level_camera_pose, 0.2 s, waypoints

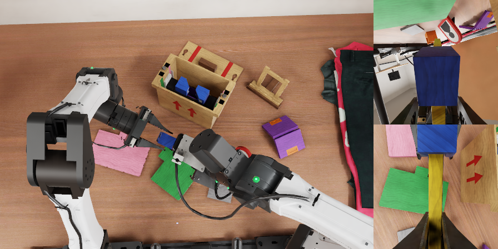R 25 725 198, -38 81 44, 43 -27 86, 12. L -56 748 244, 87 35 -34, 44 -25 86, 41. Camera 896, 0 93 36, 100 0 0
R506681300462581544543473586012 L486687311587535466544475586041

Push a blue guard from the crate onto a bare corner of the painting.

R506681300462581544543473586000
